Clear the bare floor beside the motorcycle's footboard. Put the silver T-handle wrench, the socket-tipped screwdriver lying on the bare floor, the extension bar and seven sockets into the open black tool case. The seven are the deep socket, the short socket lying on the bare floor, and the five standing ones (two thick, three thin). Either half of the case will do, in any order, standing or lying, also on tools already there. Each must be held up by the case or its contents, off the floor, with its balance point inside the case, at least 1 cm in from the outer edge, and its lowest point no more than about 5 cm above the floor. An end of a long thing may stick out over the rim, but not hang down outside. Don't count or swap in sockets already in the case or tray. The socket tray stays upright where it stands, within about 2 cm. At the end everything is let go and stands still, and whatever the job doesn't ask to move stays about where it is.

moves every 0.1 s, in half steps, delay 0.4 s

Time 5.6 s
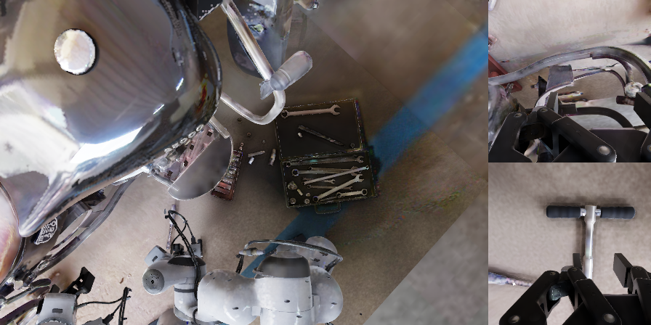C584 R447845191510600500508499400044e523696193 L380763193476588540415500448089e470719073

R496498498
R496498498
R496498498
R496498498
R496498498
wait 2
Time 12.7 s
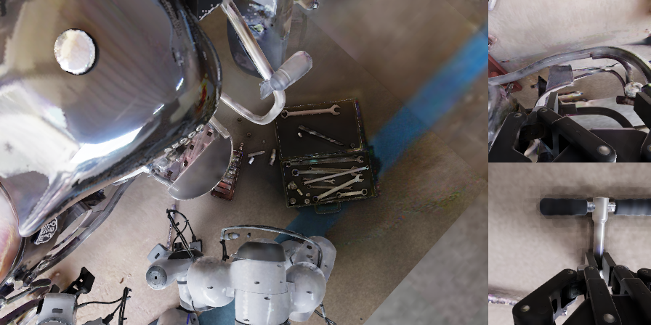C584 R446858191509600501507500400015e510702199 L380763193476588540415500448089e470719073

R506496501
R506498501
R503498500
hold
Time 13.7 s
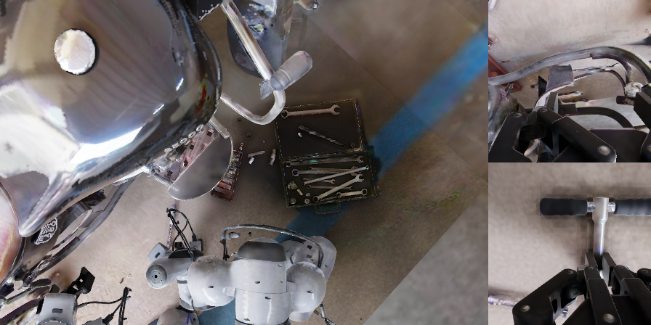C584 R446858191510600500507499400015e512702199 L380763193476588540415500448089e470719073

R554420554504500505490
R566438563
R552458548
R552466551502502503490
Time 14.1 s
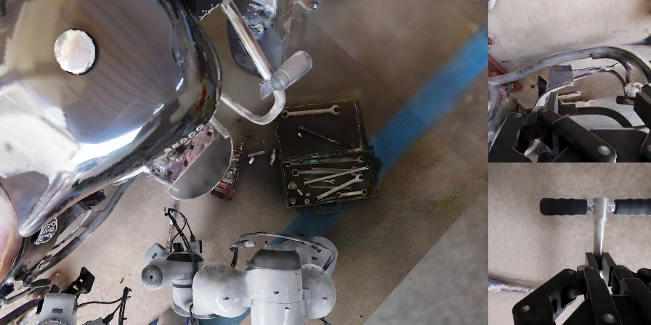C584 R447847192511599498507498400015e520698195 L380763193476588540415500448089e470719073

R552468554502504503490
R558468562502504503490
R543472553504504505490
R546468553504504505490
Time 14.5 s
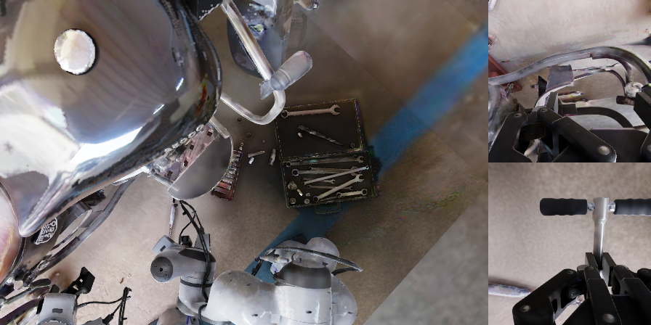C584 R456839200511599499507498400015e534693189 L380763193476588540415500448089e470719073

R549466553502502506490
R556464563501502504490
R542468551
R544468554502504506490
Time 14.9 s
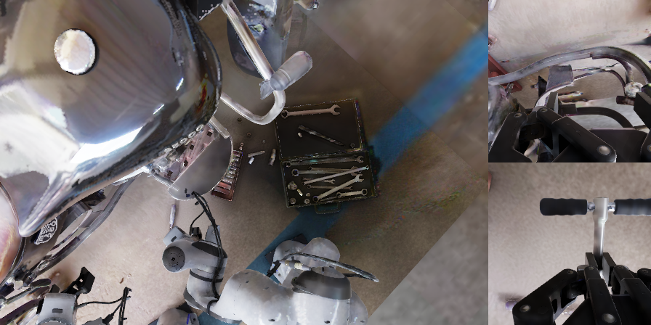C584 R465837207511599499505498400015e542692186 L380763193476588540415500448089e470719073

R547466554504504505490
R555466561504504505490
R540468552504502505490
R544466557504502505490
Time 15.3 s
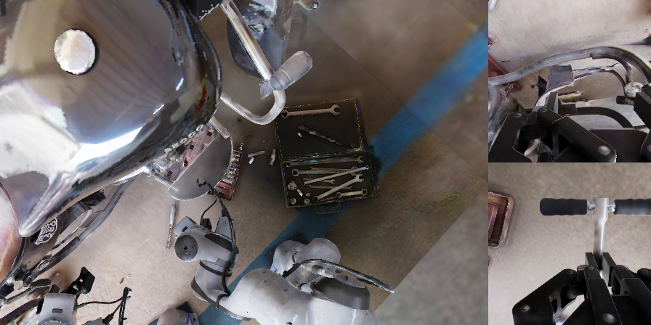C584 R474834215511599498503498400015e549692182 L380763193476588540415500448089e470719073

R548466562504502505490
R558464572
R545468561505500504490
R548468562505502504490
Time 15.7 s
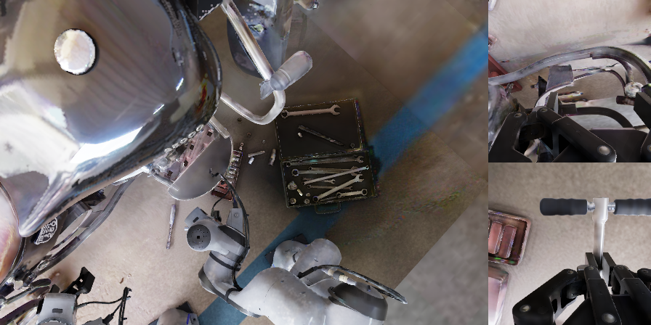C584 R482832222511599498501498400015e556693179 L380763193476588540415500448089e470719073

R549466563505502504490
R558464572505502504490
R545468561505500504490
R549470563507500502490
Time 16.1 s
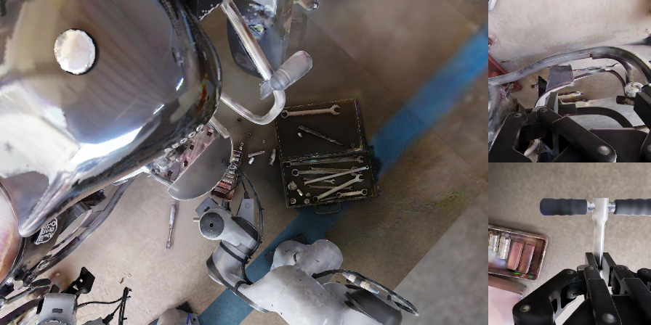C584 R490829229510599497499497400015e561694175 L380763193476588540415500448089e470719073

R553470565507502502490
R561470572506502501490
R548472562
R550476565
